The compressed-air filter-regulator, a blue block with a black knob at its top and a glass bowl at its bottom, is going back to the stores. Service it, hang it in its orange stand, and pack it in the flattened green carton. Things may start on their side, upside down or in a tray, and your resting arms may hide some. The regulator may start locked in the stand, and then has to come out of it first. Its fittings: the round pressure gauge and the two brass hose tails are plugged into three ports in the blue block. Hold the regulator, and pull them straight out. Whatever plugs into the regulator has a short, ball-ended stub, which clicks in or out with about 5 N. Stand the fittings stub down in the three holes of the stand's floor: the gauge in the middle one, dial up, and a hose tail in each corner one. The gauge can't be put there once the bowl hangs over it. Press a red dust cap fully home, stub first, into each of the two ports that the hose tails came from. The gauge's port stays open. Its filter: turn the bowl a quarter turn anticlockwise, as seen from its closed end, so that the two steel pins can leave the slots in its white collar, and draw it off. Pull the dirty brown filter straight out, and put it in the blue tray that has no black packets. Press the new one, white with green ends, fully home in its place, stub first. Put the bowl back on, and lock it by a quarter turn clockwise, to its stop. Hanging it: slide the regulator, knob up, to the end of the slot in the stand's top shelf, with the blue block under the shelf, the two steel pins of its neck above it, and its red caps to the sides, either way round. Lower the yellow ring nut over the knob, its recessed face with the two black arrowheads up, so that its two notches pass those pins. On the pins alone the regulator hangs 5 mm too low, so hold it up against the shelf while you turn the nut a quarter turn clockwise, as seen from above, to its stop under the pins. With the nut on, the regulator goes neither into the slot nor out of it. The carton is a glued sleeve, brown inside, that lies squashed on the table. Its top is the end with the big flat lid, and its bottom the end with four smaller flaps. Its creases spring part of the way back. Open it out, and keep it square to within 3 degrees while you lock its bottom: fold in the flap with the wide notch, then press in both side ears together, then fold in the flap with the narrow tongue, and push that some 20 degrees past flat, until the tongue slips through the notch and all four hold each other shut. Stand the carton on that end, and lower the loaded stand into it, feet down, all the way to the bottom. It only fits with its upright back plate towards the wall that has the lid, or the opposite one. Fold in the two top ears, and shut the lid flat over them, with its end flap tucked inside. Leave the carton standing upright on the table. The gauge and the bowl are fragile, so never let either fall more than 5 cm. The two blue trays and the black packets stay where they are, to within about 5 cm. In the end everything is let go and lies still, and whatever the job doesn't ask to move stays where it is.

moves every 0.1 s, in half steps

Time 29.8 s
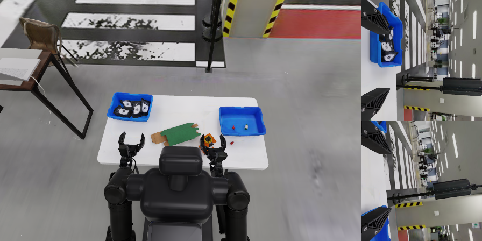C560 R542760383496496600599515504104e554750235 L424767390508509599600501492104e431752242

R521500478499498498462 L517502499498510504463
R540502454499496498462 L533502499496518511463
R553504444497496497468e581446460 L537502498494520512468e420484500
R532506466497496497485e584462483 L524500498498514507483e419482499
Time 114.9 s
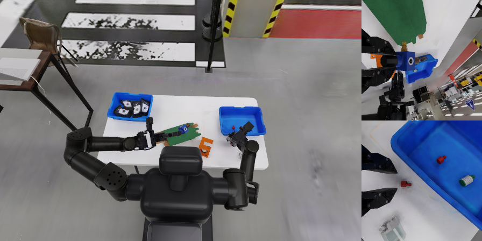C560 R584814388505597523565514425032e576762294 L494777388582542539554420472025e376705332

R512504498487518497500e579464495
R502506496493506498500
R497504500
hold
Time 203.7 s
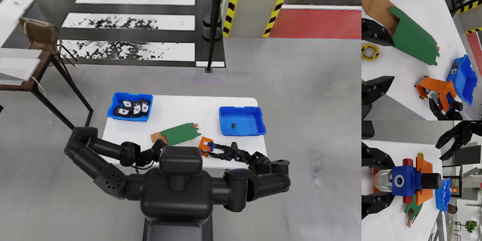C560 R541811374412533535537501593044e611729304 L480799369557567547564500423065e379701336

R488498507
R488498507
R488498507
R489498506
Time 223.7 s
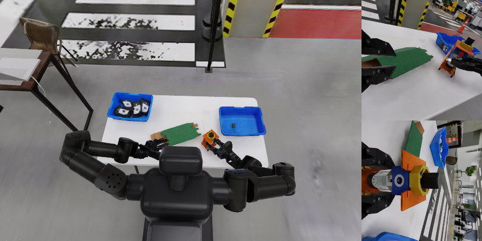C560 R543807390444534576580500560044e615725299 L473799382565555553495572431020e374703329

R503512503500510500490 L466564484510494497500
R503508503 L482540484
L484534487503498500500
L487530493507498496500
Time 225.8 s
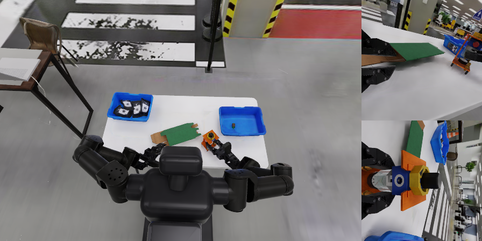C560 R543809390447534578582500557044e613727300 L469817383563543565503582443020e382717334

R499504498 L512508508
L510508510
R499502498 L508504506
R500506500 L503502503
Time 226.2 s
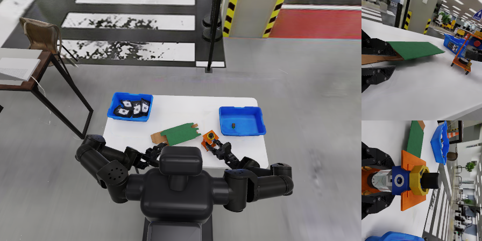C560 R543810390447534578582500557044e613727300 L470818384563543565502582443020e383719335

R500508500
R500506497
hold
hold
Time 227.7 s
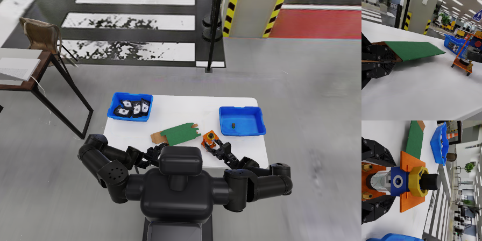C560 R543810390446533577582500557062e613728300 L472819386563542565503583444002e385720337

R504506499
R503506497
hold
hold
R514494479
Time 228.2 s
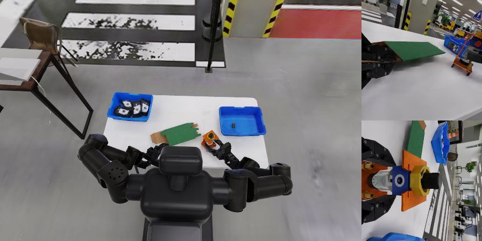C560 R544810390446533577582500557062e613727300 L472819386563542565502583444002e385720337

R527484460
R519490469
R513490474
R514486470
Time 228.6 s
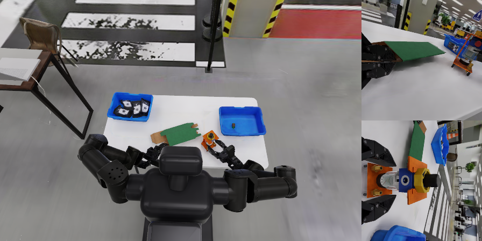C560 R548808384446534577582500557062e616724296 L472819386563542565502583444002e385720337

R520490468
R508494481
R507494487
R507492484
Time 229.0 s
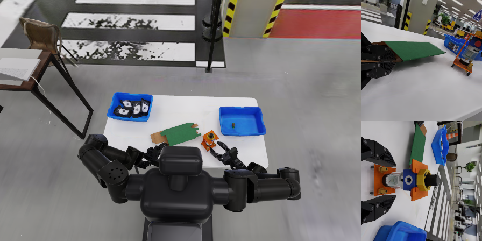C560 R551806380446534577582500557062e617721294 L472819386563542565502583444002e385720337

R509496482
R506496485
R506494488
R506494488
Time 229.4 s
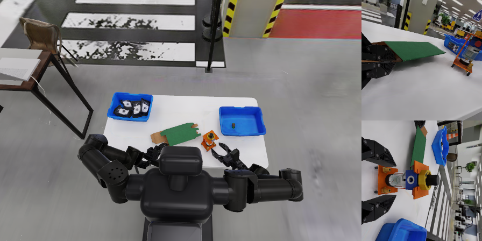C560 R553805377446534577582500557062e618719292 L472819386563542565502583444002e385720337

R504494486
R504498489
R501500494
hold
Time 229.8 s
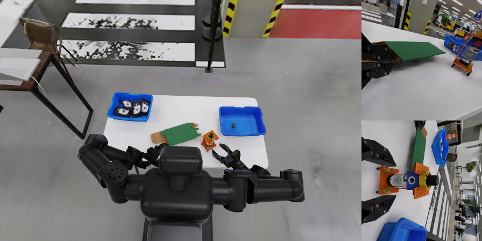C560 R553805376446534577582500557062e619717291 L472819386563542565502583444002e385720337

hold
hold
R495484494500490490540 L512498490492490496498
R488468489498478478540 L525498480484480493498
R488454494500474474532 L539498468491474489498
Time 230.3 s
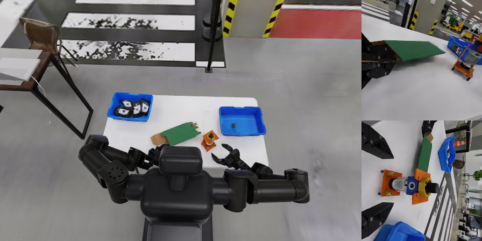C560 R552802373443542571575493565095e621711289 L475818385557543570511580441002e386723336

R486450499501474476514 L541502464500472490498
R485450497501474476500 L544504459500472490498
R485450497500474474500 L542502466502472490498
R485450497500474474500 L542504466504472489498
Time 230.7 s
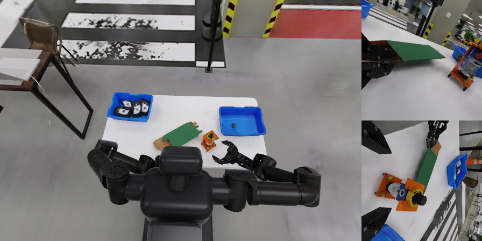C560 R550795370439554558559482579104e623700285 L482818378544538582528580448002e394735335

R483450498501474476500 L540506467502472490498
R485452497501474476500 L537506470504470492498
R485452497503474475500 L538504471504470492498
R483454498503474475500 L528502480493478485498
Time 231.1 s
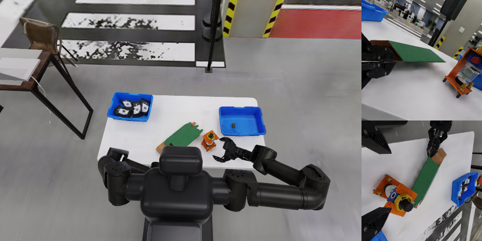C560 R547787368441567545538474589104e624694282 L489819372529533590544579457002e404747330

R479456499500472474500 L514496491484486480498e489516468
R475464505500472474500 L497492503478492476498e460492476
R470466511503474475500 L489492506474496475498
R461476516501474476500 L485492510473500476498
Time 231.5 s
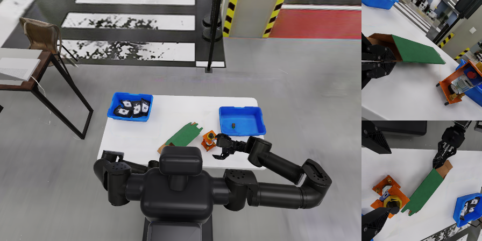C560 R543782367448579533515471594104e623695286 L490816373532542585558562448002e398746326

R458484521501472476500 L485492510471500474498
R450496530501472476500 L485494510473498476498
R444504536501474476500 L485496510473498476498
R439512539501476479500 L485498510475500476498
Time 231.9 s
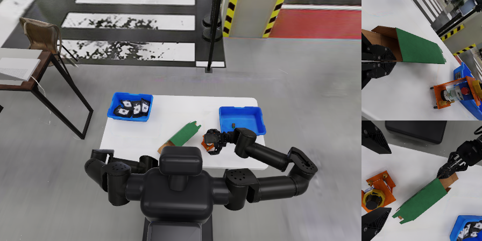C560 R533783373458588523490471595104e620706303 L488814375541551576568539438002e389739325

R443520541499478480500 L483498511478500479498
R456520531497484484500e459552573 L486500509483498485498
R456520531499484486500e453544569 L486502509483498485498
R449526536499482483500 L486502509480500482498
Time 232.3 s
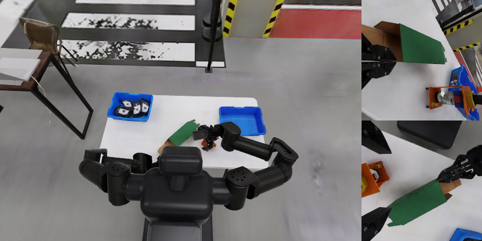C560 R524788380467593516473474593104e610715319 L487814376548554569572521434002e383734323

R456524531499484483500 L485502510483500485498
R457522533499484483500 L483504511483498485498
R454526538498480481500 L483504511480498482498
R455522534499482483500 L483506511482498484498
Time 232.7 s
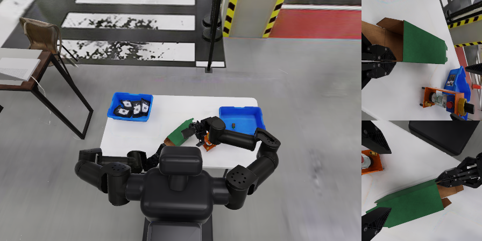C560 R514793386477597511458480589104e597718334 L485813378555556562573502432002e380731321

R459524536499484483500 L488506507491498495498
R454526538498482481500 L490506503
R458522534499484483500 L491506502
R459522536500484482500 L491506502
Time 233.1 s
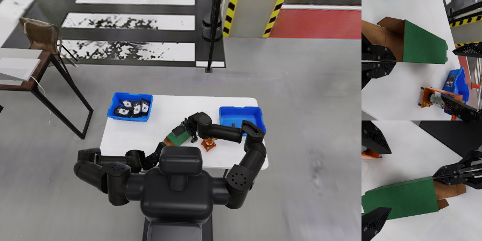C560 R505798393488599508446487583104e583718345 L485813378556556560573500432002e379730321

R459524536499482480500 L493506501
R460522533499484483500 L493506501
R479512522500492490500e457504514 L493506501
R485508517499494493500 L493506501
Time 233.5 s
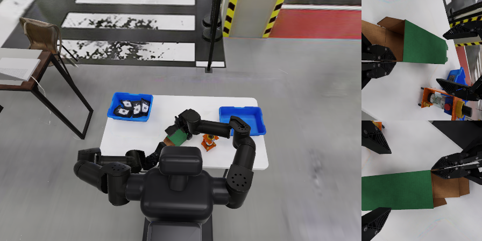C560 R499802398498600507437494577104e570718351 L485813378556557560573500432002e379730321

R480510516499492493500 L493506501
R477510516501492492500 L493506501
R484508515499494493500 L493506501
R489506512499496496500 L493506501
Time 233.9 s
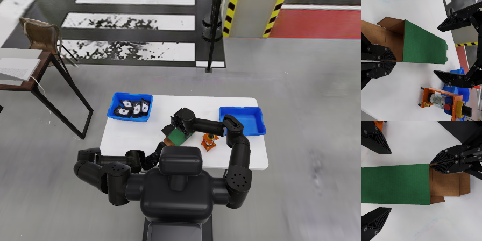C560 R495804401502600506433497574104e562718353 L485813378556557560573500432002e379730321

R490504510499496496500 L493506501
R489504509501496494500 L493506501
R489504509501496494500 L493506501
R489504509499496496500 L493506501
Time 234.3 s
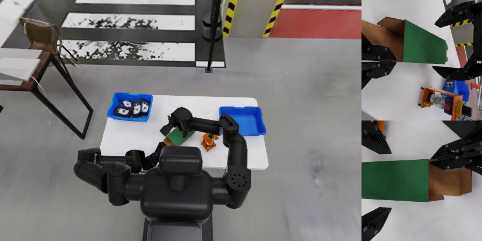C560 R493806402505600506430499572104e558718354 L485813378556557560573500432002e379730321

R492502506 L493506501
L493506501
L493506501
L493506501
L493506501
L493506501
L493506501
L493506501
L493506501
R506514498 L493504501
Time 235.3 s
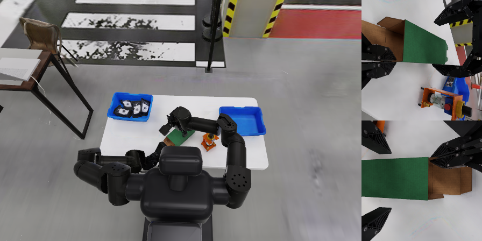C560 R492806403506600506430500571104e556718354 L485813378556557560573500432002e379730321

R509530495502502499500 L493502501
R510538497 L493502501
R506536498 L496502501
R503536500 L497502500
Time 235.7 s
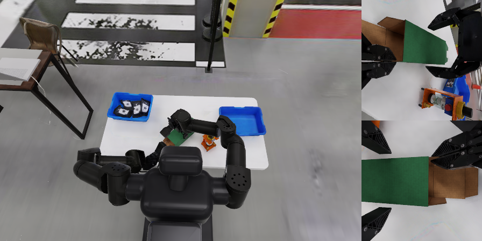C560 R493812402506600506431500572104e555721353 L484813378556557560574500432002e379730321

R503538500 L497502500
R504534502
R503526500
R501520502
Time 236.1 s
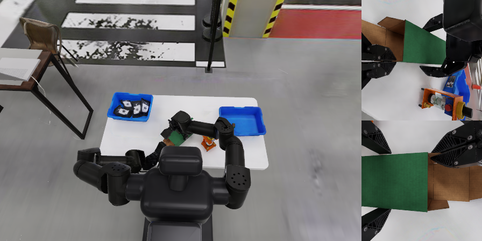C560 R494818403507600506431500572104e553723352 L484813378556557560574500432002e379730321

R500516500
R501516502e496518493
R501518502e497520490
R499518496
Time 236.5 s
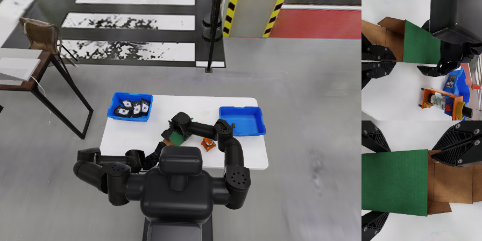C560 R494821403507600506430500572104e552726351 L484813378556557560574500432002e379730321

R499512498
R498506501500500500460
R498502501500500500460
R498500501501500502460
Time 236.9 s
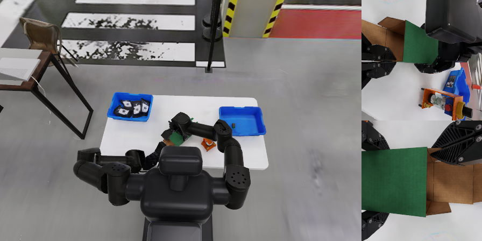C560 R494822403507600506431500572093e552727350 L484813378556557560574500432002e379730321

R499502498498500501460
R499502498498500501460
R500500500500500500460
hold
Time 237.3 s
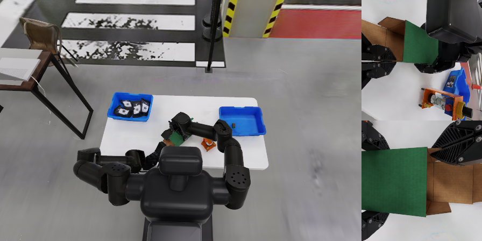C560 R494822403507600506431500572093e552727350 L484813378556557560574500432002e379730321

hold
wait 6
L498502501499500498520
L498502501499500498520
L501498502500500500516
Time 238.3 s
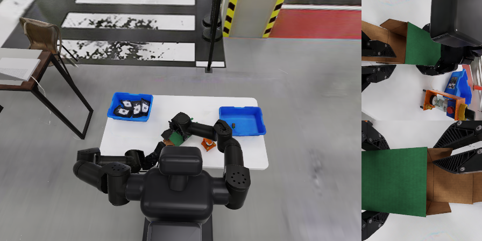C560 R494822403507600506430500572093e552727350 L483814379555558560574500433017e379730321

L507494499500502497506
L507494499
L503498500
hold
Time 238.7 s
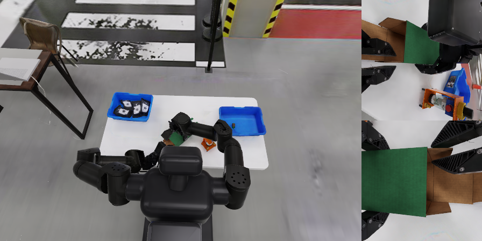C560 R494822403507600506430500572093e552727351 L484814379556557560574499432021e378729320

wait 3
R502488499 L489476486
R502476499 L477450475
R497470503 L473446473
R495462504 L464458488501502502500
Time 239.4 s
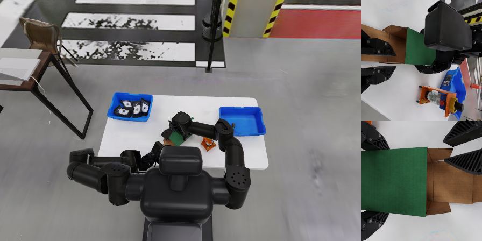C560 R494819402507600506430501572093e554725351 L479805375556557560573499432021e373723317

R498456504 L453468505500506503500
R497454505 L455484527500508503515
R497456505 L464492545501508502515
R495460504 L495492553503502500511
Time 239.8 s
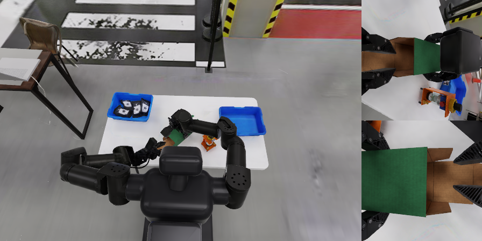C560 R494811402507600506430501572093e556722352 L472802380559558556569500428033e370717314

R497464505 L523492554
R497466503 L530482530502500499529
R498466504 L510472515503500500529
R497466505e506496501 L504470507501500502522
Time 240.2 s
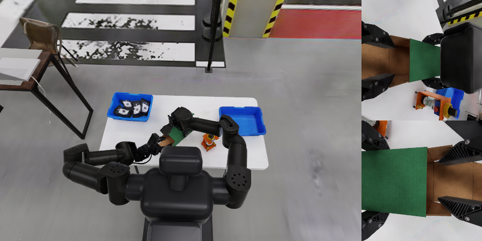C560 R494805403507600506430501572093e558720353 L476799385559558557570500428058e371718318

R495466504e506496501 L504470507500500500508
R496480501 L504480507
R496490501 L501492507
R498496501 L483506488500500500477
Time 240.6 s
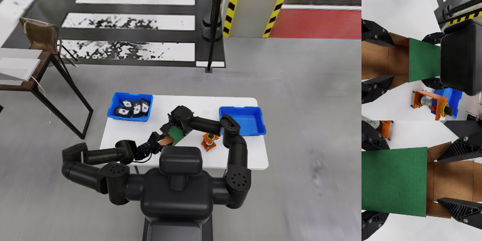C560 R494802403507600506430500572093e559719353 L476796385559557557569500428060e371717317

R498496501 L465514469500500500477
R498496501 L462540463498500501482
R498496501 L475562466497500500493
R498496501 L494566487
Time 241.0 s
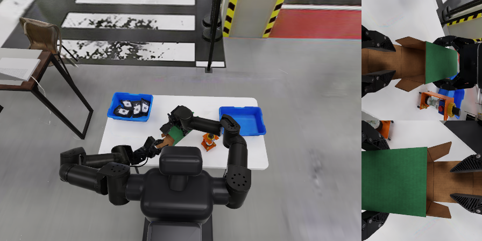C560 R494802403507600506430500572093e559719353 L470803381559556558570501428040e370717314

L509560498
L515546506
L507530499
L508522501
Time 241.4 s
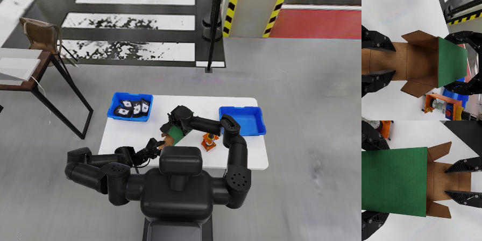C560 R494801403507600506430500572093e559719353 L472811383559557558570500428040e373722317

L512520506
L515518506
L512514506
L509512505
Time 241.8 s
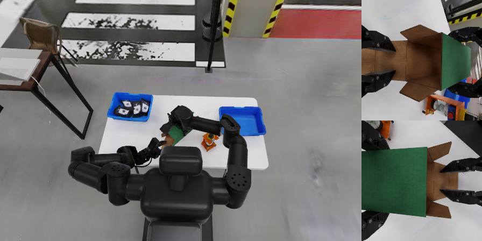C560 R494801403507600506430500572093e559719353 L475814384559557557570500428040e375725319

L509512505
L509512508
L509510508
L508504506
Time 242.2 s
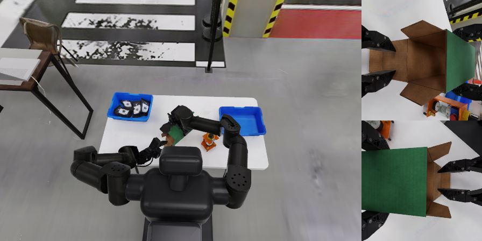C560 R494801403507600506431500572093e559719353 L476816385559557557569500428040e377727320

L505500503
L503498503
L503496503
L503496503
L503496503
L503496503
L503496503
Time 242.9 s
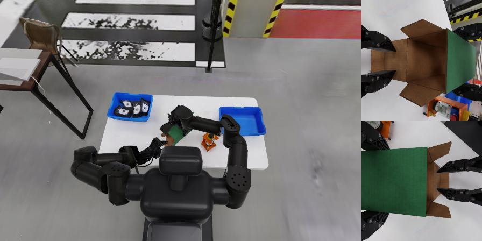C560 R494801403507600506431500572093e559719353 L476816386559557557570500428040e377727320

L503498503
L503498503
hold
hold
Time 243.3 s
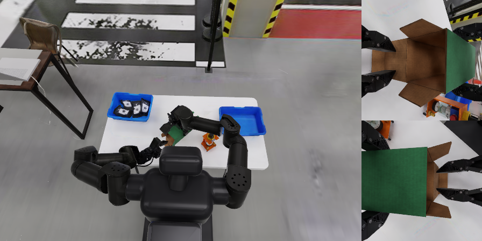C560 R494801403507600506430500572093e559719353 L476816386559557557570500428040e377726320

hold
L483480483
L465464467501500502500
L452462457
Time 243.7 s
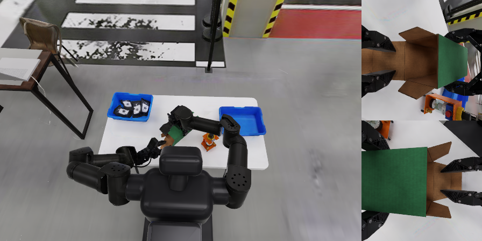C560 R494801403506600506430500572093e559719353 L473810383559556558570501428040e373723317

R503500503 L467482463
R503500503 L467482460512498506500
L462470454528494508500
L472490453513496507500
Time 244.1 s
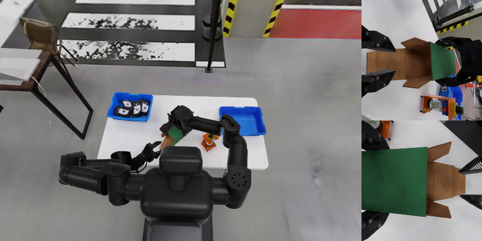C560 R494801403507600506430500572093e559719353 L467802378556549567571512431040e369718310

L483494460513498507500
L478480469529494510500
R506470501494510499490 L477488459529494510500
R508440501486522499490 L480492460523496509500
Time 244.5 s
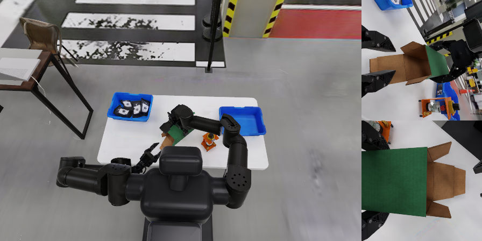C560 R495798402508600501434504575093e558718354 L463796374551536578573530439040e368718307

R503434510488522502490 L483494467518496509500
R503434510488522502490 L482492468519496508500
R509430505486524499490 L482490468522496508500
R505434509490522500490e490450513 L485496469518496509500
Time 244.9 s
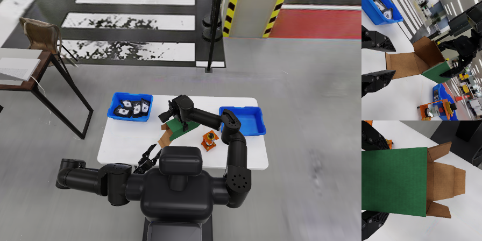C560 R496785403507599490447512584093e556712356 L460791371546524585573544448040e368719305

R505436509488522502490e490444513 L492506478507498505500
R513430510486526499490 L497512484
R510446510490520500490 L497512487
R506448508487522503490 L497510487
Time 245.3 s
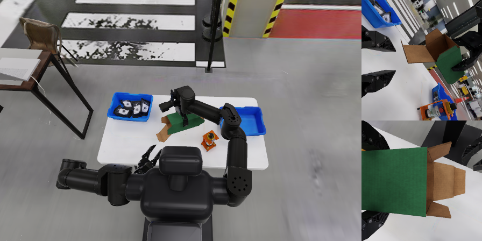C560 R498773403504598479461521590093e554703358 L460791369545522586573546450040e368720305

R508438504481530502490e485450507 L497510487
R510434512482536507490e487444506 L498508491
R517442517485534504490 L496506495
R517454512482534507490 L497502497
